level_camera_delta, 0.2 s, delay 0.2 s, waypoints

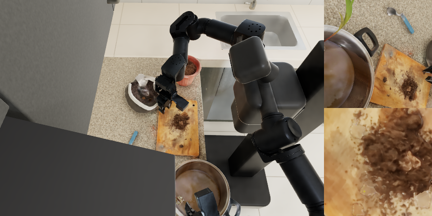R 17 1017 625, 0 100 -1, -66 -1 -75, 37. L 113 809 116, -20 77 61, 94 -1 33, 41. Camera 1054, 0 85 53, 100 0 0

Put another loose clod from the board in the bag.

R500510500500500500501 L500501501500500500499
